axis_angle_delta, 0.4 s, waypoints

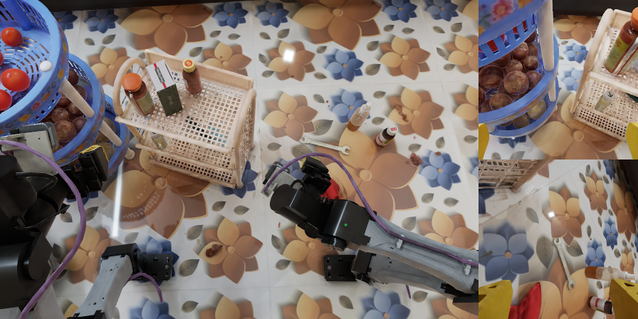R 211 -116 210, 77 7 -63, 58 -46 67, 67. L 179 333 424, 83 10 -56, 13 -99 2, 93. Camera -26 23 987, 33 0 -94, 0 -100 0

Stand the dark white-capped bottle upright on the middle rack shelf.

right position: 3.0 -13.6 -2.1; rotation: 0.90 0.23 -0.36 28.9; gripper: 6.7
left position: 0.0 0.0 0.0; gripper: 9.3
